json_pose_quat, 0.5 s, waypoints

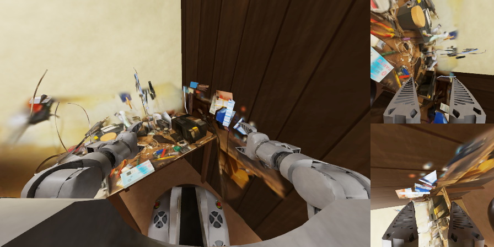R 187 -253 257, 94 0 -35, -35 1 -94, 119. L 189 243 260, 94 -1 -34, 34 -1 94, 119. Base. Camera -236 25 573, 87 0 -50, 0 -100 0
{"right": {"position": [0.187, -0.253, 0.257], "rotation": [0.407, -0.576, 0.584, -0.402], "gripper": 0.119}, "left": {"position": [0.189, 0.243, 0.260], "rotation": [0.407, 0.585, 0.572, 0.407], "gripper": 0.119}, "base": [0.000, 0.000, 0.000]}

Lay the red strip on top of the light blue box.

{"base": [0.023, 0.009, -0.050]}
